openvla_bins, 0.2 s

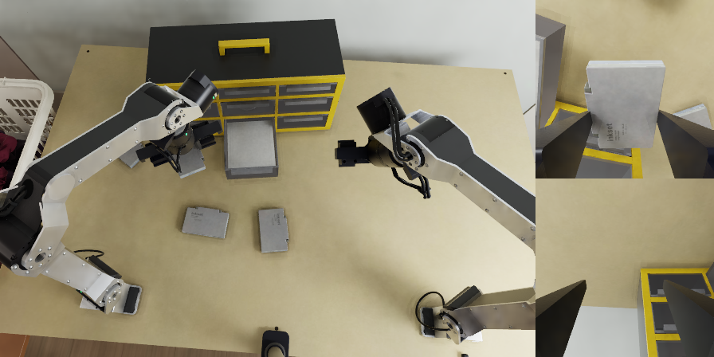R 203 -52 730, -3 -4 100, -100 5 -3, 77. L -179 -59 773, -11 17 98, -91 37 -17, 59. Camera 794, 0 -40 -92

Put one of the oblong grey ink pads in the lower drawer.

132 129 127 126 127 127 225 133 127 128 127 129 130 155
